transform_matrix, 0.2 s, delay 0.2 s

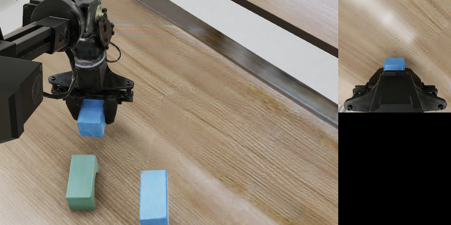R 293 185 48, -2 -1 -100, 63 -78 -1, 30. Camera 42 -189 596, 45 43 -78, 69 -72 0
matrix: 0.778 0.628 -0.025 0.293 0.628 -0.778 -0.006 0.185 -0.023 -0.011 -1.000 0.048; gripper: 0.030

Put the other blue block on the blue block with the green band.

matrix: 0.749 0.663 0.002 0.280 0.663 -0.749 0.013 0.135 0.011 -0.009 -1.000 0.108; gripper: 0.017
